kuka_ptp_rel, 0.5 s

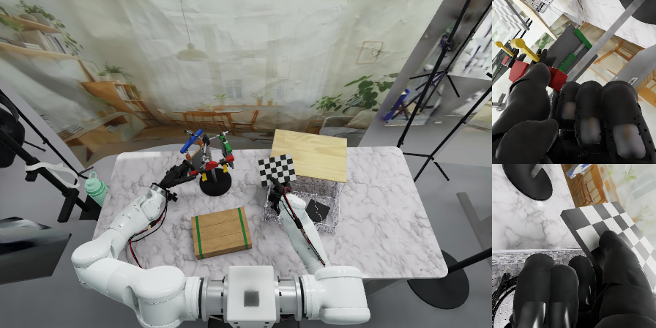R joints -86 -78 70 -112 60 41 -60, 513 -107 228, 93 35 13, -22 23 95, 5, tips 11 -133 188, 20 -139 178, 11 -119 114, 15 -111 103, 21 -115 96. L joints 41 -27 -8 -76 -20 -35 23, 537 239 257, 12 -97 -19, 99 12 4, 14, tips -22 143 198, -15 154 196, -11 118 119, -7 115 105, 2 117 92. Camera -119 -7 1290, 56 2 -83, -1 -100 -3

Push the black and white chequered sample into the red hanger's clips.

R: PTP_REL {A1 0.57, A2 13.08, A3 -9.36, A4 -2.16, A5 -11.79, A6 -4.27, A7 12.48}
R: GRIP(0.0)
L: GRIP(0.0)
